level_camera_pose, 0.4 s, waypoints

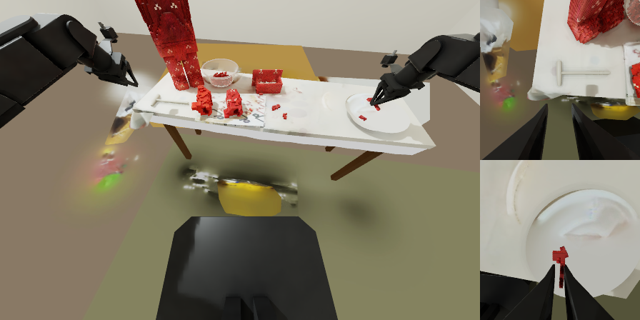R 497 315 429, -1 99 17, 99 -1 12, 13. L -384 274 470, 5 91 42, 99 0 -12, 35. Base. Camera 397, 1 87 50, 100 -1 0
R624579357499599517599499512013 L404568367505591542599500488035 B500500500

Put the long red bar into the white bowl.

R642582359504598521599499486009 L404568367505591542599500488036
